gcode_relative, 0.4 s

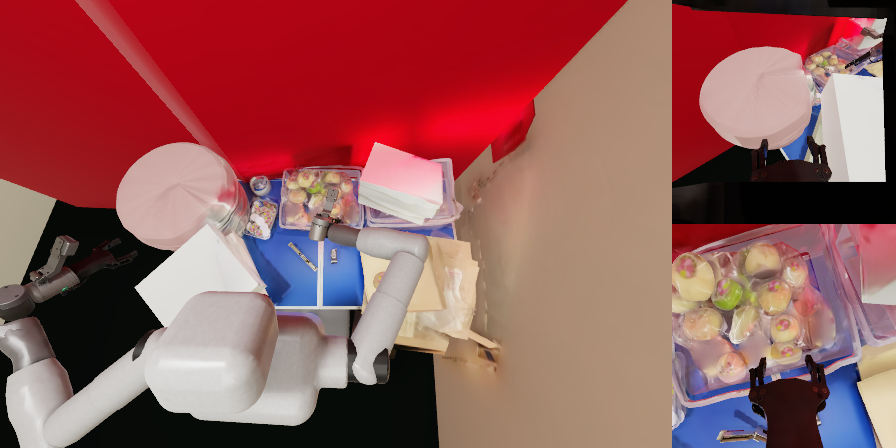R 478 -114 86, 47 -8 -88, -21 -98 -2, 72. L 264 542 334, 69 -39 -61, -49 -87 0, 72. Camera 116 -165 1126, 30 2 -95, 4 -100 -1

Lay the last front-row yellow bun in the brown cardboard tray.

T1 G91 G1 X-1.1 Y0.7 Z-2.1 A-0.2 B0.6 C-0.3 S72.4
